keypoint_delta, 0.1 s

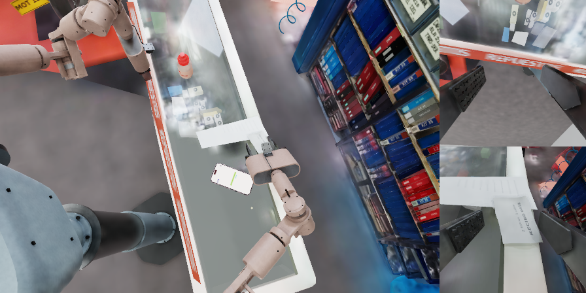R 144 975 264, -16 69 70, 97 -1 23, 81. L -270 879 522, -1 100 0, 43 1 -90, 82. Camera 993, 0 97 26, 100 0 0

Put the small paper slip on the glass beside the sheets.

R496500499496502497504502500 L502499500498499504503499496
